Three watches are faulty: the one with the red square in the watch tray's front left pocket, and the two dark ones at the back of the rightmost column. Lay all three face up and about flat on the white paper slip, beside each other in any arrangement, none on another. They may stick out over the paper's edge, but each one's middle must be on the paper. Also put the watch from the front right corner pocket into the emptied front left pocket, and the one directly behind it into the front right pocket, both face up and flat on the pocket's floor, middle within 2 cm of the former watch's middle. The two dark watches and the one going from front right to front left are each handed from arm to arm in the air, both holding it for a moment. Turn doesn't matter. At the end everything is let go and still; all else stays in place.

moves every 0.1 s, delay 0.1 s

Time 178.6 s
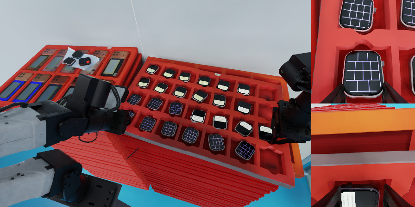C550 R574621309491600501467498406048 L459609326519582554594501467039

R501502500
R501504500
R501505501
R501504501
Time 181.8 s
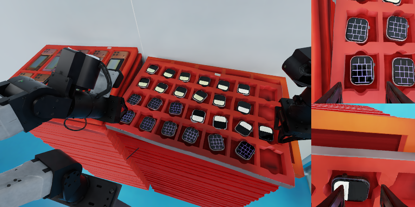C550 R574616307492600497484496401040 L460591325520582554594500466047

R509484502508446498500 L491475486498499502500
R509485500508443498500 L491488490498499503500
R509487498508441497500 L494494495499498502500
R509488497507440497500 L496492499
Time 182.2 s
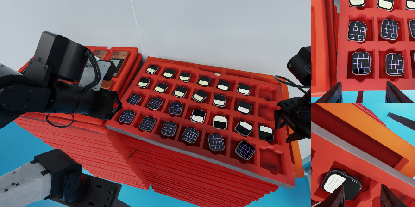C550 R576615306493600498533500405040 L459584321520583553594500465047

R509488499507444497500 L498490501
R508488501507449498500 L499489502503499500500
R507488502507460498500 L499489503503499499500
R505488503506470499500 L500491503
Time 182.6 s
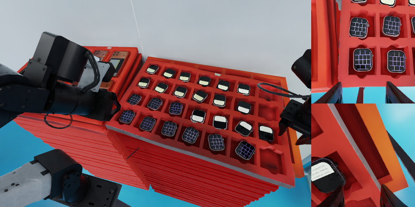C550 R578615304495600497578502437040 L458583321519583553594501466047

R503488505506481499500 L500496502
R502488507506489499500
R502488506505494499500
R501487507505497500500
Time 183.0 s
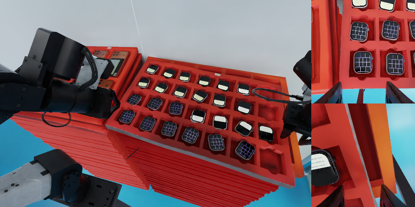C550 R578615303496600497586502449040 L458582321519582554594500466047

R501487507506498500500
R501487507505498500500
R501489506505499500500
R501494504
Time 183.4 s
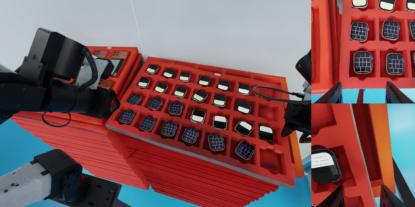C550 R578613304496600501587504451040 L458582321519582554594500466047

R500498502
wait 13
R499504500
R498508499
R497516496
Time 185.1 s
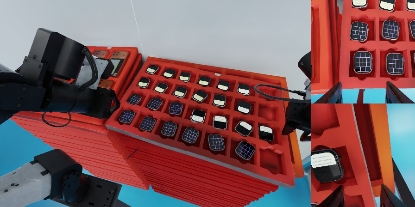C550 R578612305496600502587505451040 L458582321519582554594500466047

R498524492
R498527491
R498527494
R498525497
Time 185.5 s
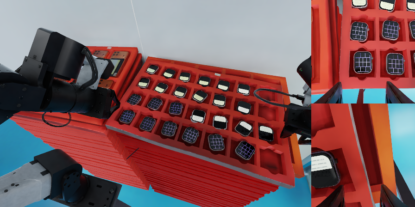C550 R578617304496600503587505451040 L458582321519582554594500466047

R498524496
R498519495497500500500
R498515493496500500500
R498512493496500500500
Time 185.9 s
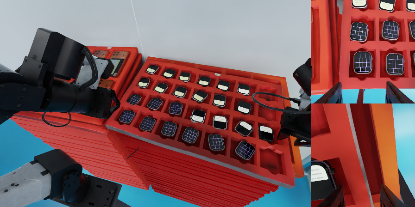C550 R578620305496600504587506451040 L458582321519582554594500466047

R498511492496500500500
R498511492496500500500
R498511491496500500500
R498510491496500500500
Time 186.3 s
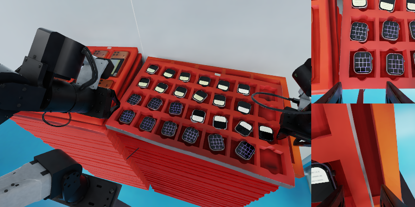C550 R578621304496600503587505451040 L458582321519582554594500466047

R499506494
R499502498
hold
R500500499500500500529
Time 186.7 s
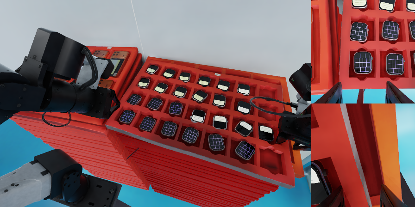C550 R578623303496600501587504451040 L458582321519582554594500466047

R501500499499501500529
R501500499499501500516
R498499502
R498499502
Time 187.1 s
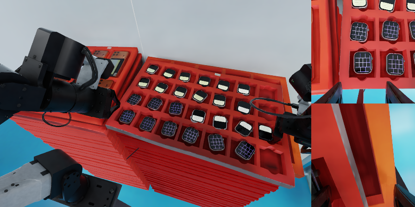C550 R579623302498600500587502450068 L458582321519582554594500466047

R498499502
R498499502
R498499502
R498499502
R499499502
R499499503
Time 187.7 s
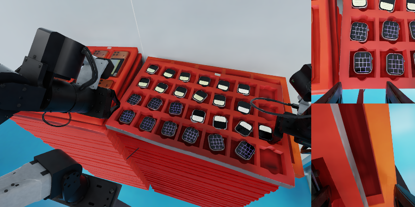C550 R579623302497600500586502450068 L458582321519582554594500466047

R499499502
R499499502
R499499502
R499499502
R499499502
R499499502
R499499502
R499499502
R499499502
R499499502
R499499502
R499499502
R499499502
hold
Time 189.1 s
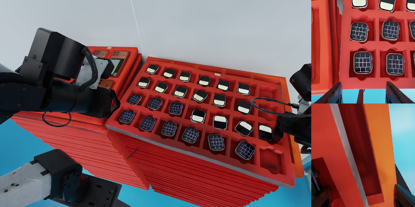C550 R579623302497600500586502450068 L458582321519582554594500466047

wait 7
R498499498
R497499495
R496498492
R495498489
R495498489
R496498490
R497499493
R497499494
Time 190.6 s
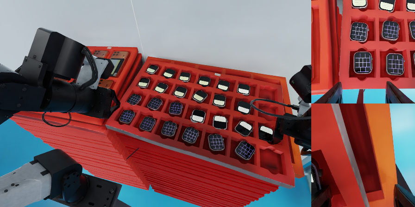C550 R578623301497600499586502450068 L458582321519582554594500466047

R497499494501499500496
R497499494
R498499494
R500500494
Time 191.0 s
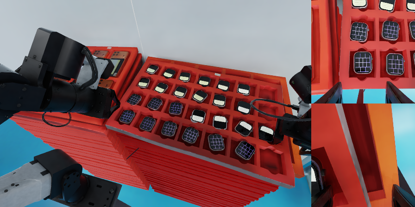C550 R578623301497600502586504450064 L458582321519582554594500466047

R500500495
R500500495
R500501495498500500493
R500501495498500500493
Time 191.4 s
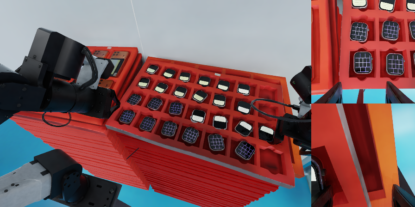C550 R577622301497600503586504450061 L458582321519582554594500466047

R501501495
R502501495
R502501495
R502501495
R502501495498500500493
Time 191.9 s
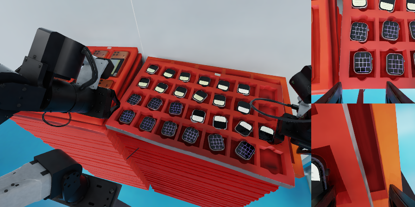C550 R577622301496600503587505450057 L458582321519582554594500466047

R502501495498500500493
R503501494
R505502494497500498500
R505502494497500498500
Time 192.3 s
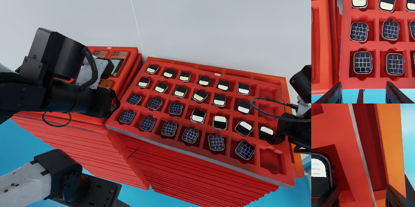C550 R576622301494600504587507450051 L458582321519582554594500466047

R505502494497500498500
R506495497497500498500
R506489501497500498500
R505481501498500498500
R505474502
R504472504
R503472508
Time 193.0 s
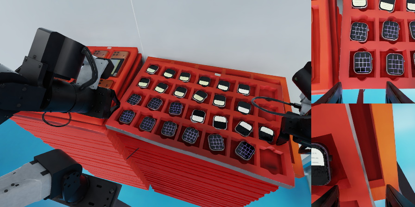C550 R577617297495600497587503451051 L458582321519582554594500466047

R503480516504504498500
R502487520506508499500
R500492523506520499500
R499493526506530499500
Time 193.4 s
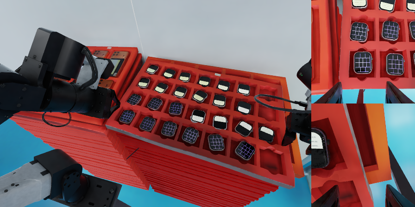C550 R577614296495600494585501447051 L458582321519582554594500466047

R497493530505543499488
R497494533505551499488
R496497532503557499493
R495500530502559500500
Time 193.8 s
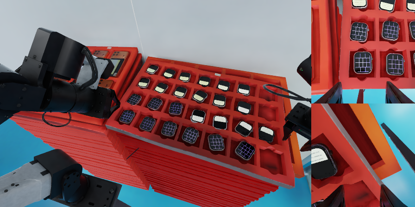C550 R576612299493600496561501421039 L458582321519582554594500466047

R493500529501561500500
R493499529502561500500
R494499529502557500500
R495499528502553499500
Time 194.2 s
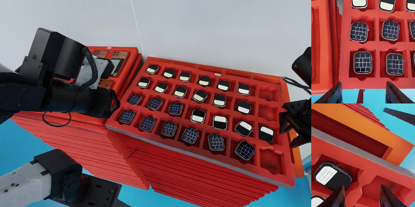C550 R574612302491600496505496400039 L458582321519582554594500466047

R496500527503542499500
R497500525503532499500
R499500522504520499500
R500500521505513498500
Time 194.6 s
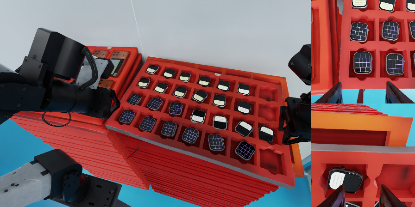C550 R574612304490599496473494404039 L458582321519582554594500466047

R500501520505508498500
R500501520505505498500
R500501520506504498500
R501501520506503498500
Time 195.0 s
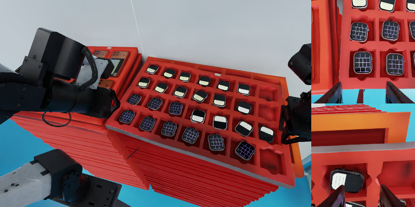C550 R573612304490599497468493405039 L458582321519582554594500466047

R501500518505502498500
R502500514504501498500
R502500509503501498500
R502500503
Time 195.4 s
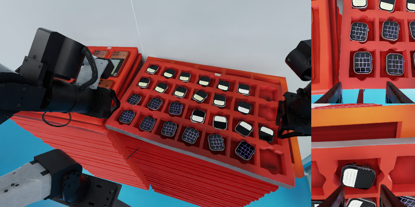C550 R573612308491600501466497406039 L458582321519582554594500466047

hold
hold
R500500498
hold
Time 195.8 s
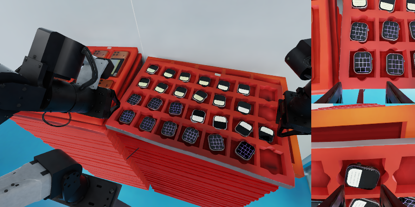C550 R574612309492600502466499406039 L458582321519582554594500466047

hold
R500500498
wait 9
R500506498
R500511499
R501518499
R501523502
R501525503500500501505
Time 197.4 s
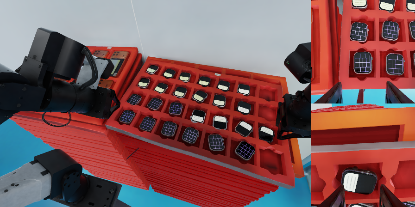C550 R574614308492600501466498406039 L458582321519582554594500466047

R501523505501500501505
R500515506
R499509506
R499505505
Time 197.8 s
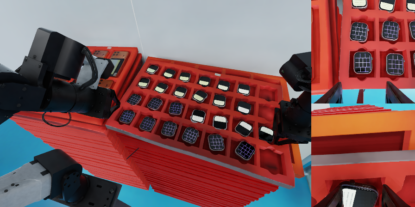C550 R574620308492600500466498406043 L458582321519582554594500466047

R500504504
R500504502
R500504502
R499504501
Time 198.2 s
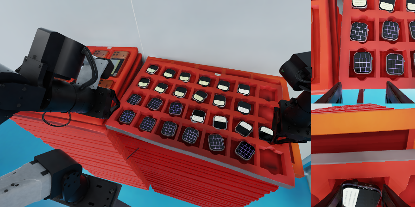C550 R574620308492600502466499406043 L458582321519582554594500466047

R499503500
hold
hold
hold
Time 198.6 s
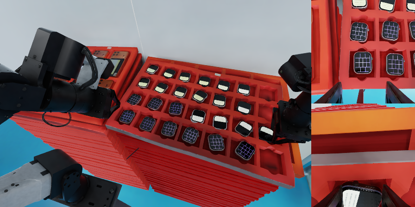C550 R573621309491600502466499406043 L458582321519582554594500466047

R501500500
hold
R501500500500500499507
R501500500500500499507
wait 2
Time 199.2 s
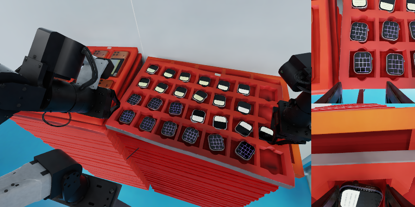C550 R573621309491600502467498406050 L458582321519582554594500466047

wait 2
R501502500
R501503501
R501505501
R501505501
R501504500
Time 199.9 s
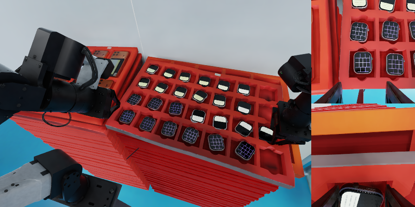C550 R573622309491600501467498406050 L458582321519582554594500466047

R501502500
hold
hold
hold
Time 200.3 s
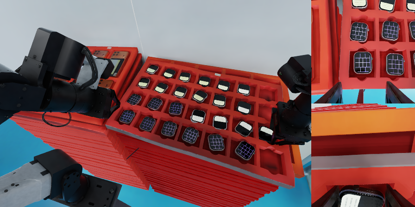C550 R574622309491600502467499406050 L458582321519582554594500466047

R501501500500500500495
R500500500500500500495
R500500500499500500504
hold
hold
